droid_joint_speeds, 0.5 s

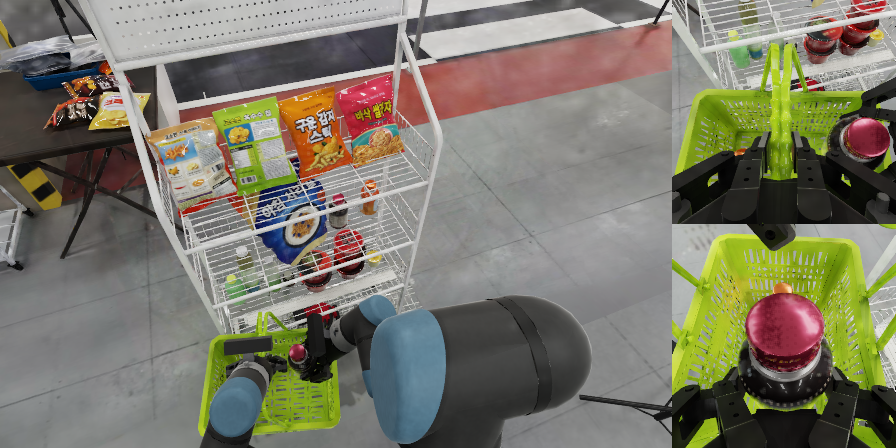R joints -189 -58 127 -162 -53 -86, 513 -49 690, 14 59 -79, 98 -22 1, 63. L joints -222 -67 135 -191 -74 -24, 521 47 770, 56 -15 -81, -25 -97 1, 19. Camera 149 -1 1634, 62 -22 -76, -34 -94 0

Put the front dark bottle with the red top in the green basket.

[0.33, 0.79, -0.47, -0.29, 0.00, -0.01, 0.73, 0.00, 0.00, 0.00, 0.00, 0.00, 0.00, 1.00]
